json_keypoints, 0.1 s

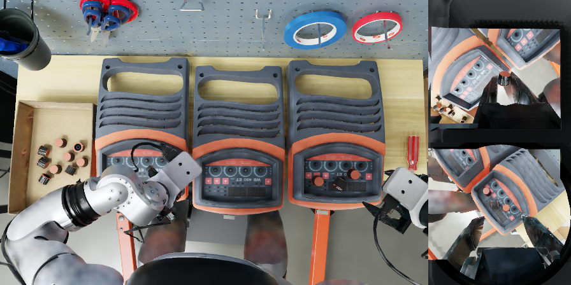R 143 -298 159, 30 43 -85, 81 -58 -1, 69. L 134 97 135, 13 -14 -98, -71 -70 1, 21. Camera 153 0 855, 10 2 -99, 3 -100 -2
{"right": {"points": [107.0, -350.1, 260.8, 107.3, -272.3, 159.2, 179.5, -324.0, 158.7]}, "left": {"points": [118.9, 113.2, 252.5, 119.7, 82.2, 134.8, 149.1, 111.1, 134.6]}}

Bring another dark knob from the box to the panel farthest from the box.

{"right": {"points": [106.8, -350.1, 260.7, 106.7, -271.9, 159.1, 179.8, -324.2, 158.6]}, "left": {"points": [116.6, 78.3, 253.9, 117.6, 46.5, 136.7, 145.0, 70.7, 136.1]}}
